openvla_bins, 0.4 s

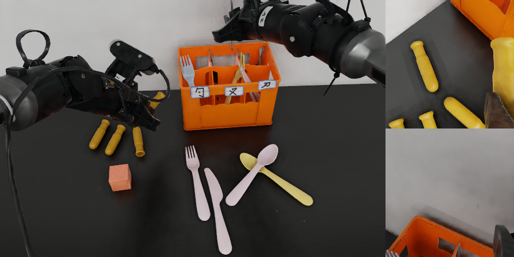R 76 -208 634, -37 -33 87, 88 -44 20, 13. L -92 -35 629, 34 12 93, 78 52 -35, 17. Camera 557, -4 -66 -75

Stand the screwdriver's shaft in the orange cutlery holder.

128 148 154 107 127 136 0 106 113 159 123 113 101 0
